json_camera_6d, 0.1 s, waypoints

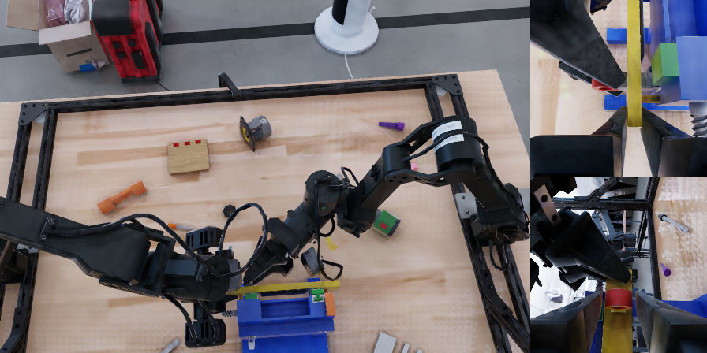R -27 172 789, -68 66 -32, -1 43 90, 31. L -58 192 780, 52 34 79, 7 90 -43, 10. Camera 904, -1 -44 -90
{"right": {"position": [-0.027, 0.172, 0.789], "rotation": [-0.731, -0.622, 0.282, -0.014, 0.426, 0.905], "gripper": 0.031}, "left": {"position": [-0.058, 0.192, 0.780], "rotation": [0.854, -0.273, -0.442, 0.065, 0.901, -0.430], "gripper": 0.010}}

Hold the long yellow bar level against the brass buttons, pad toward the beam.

{"right": {"position": [-0.026, 0.171, 0.790], "rotation": [-0.731, -0.619, 0.287, -0.009, 0.430, 0.903], "gripper": 0.030}, "left": {"position": [-0.058, 0.191, 0.780], "rotation": [0.862, -0.263, -0.433, 0.059, 0.901, -0.430], "gripper": 0.000}}
